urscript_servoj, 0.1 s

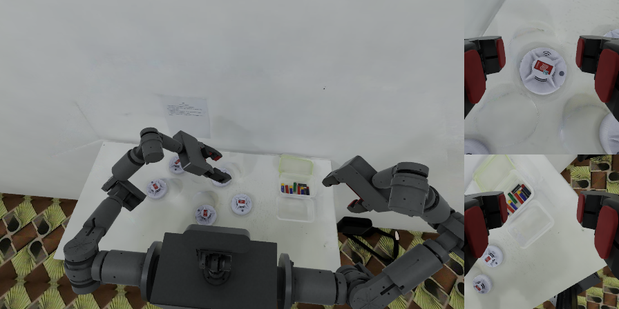R joints 33 42 40 -108 -57 -133 -60, 346 -423 286, 30 0 -95, -65 -73 -21, 106. L joints -146 -88 133 -99 -52 98 -3, 520 50 99, 22 -53 -82, -92 -39 0, 106. Camera -135 -40 1271, 53 4 -85, 9 -100 1
servoj([0.5726, 0.7359, 0.7024, -1.8785, -0.9901, -2.3172, -1.0516]) # right
rq_move(0) # right
servoj([-2.5509, -1.5387, 2.3276, -1.7320, -0.9015, 1.7026, -0.0539]) # left
rq_move(0) # left

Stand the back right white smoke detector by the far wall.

servoj([-2.5450, -1.5456, 2.3270, -1.7344, -0.8912, 1.6978, -0.0596]) # left
